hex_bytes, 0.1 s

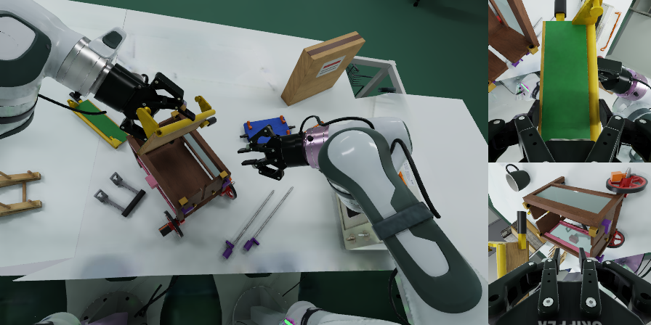R 107 547 283, -74 66 14, 41 60 -69, 31. L -46 456 289, 83 52 -20, 56 -76 33, 73. Camera 868, 17 89 43, 98 -19 0

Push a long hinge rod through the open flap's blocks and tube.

8538A383F78A8517E0A547FB7FD7FF800800800A0D
